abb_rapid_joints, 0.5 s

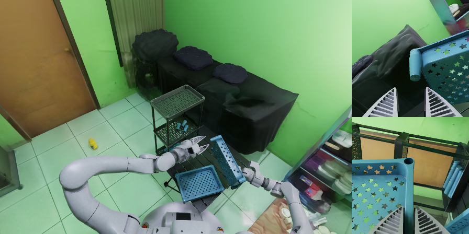R joints -58 -74 2 -82 115 -66 54, 461 -230 186, 38 92 8, 19 0 -98, 13. L joints -106 49 142 -146 -92 5 24, 499 -92 355, 66 -69 -30, -71 -43 -56, 40. Camera -125 59 1187, 70 2 -72, 5 -100 2
T_ROB_R: MoveAbsJ [-57.6,-74.1,1.8,-81.8,115.1,-66.0,54.3], vmax, fine, tool0;
T_ROB_R: g_MoveTo 13.1;
T_ROB_L: MoveAbsJ [-106.1,49.2,142.2,-145.6,-91.6,4.7,23.5], vmax, fine, tool0;
T_ROB_L: g_MoveTo 39.5;

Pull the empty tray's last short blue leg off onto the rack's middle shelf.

T_ROB_R: g_MoveTo 0.0;
T_ROB_L: MoveAbsJ [-103.0,52.6,144.9,-144.2,-82.2,0.0,19.1], vmax, fine, tool0;
T_ROB_L: g_MoveTo 41.4;
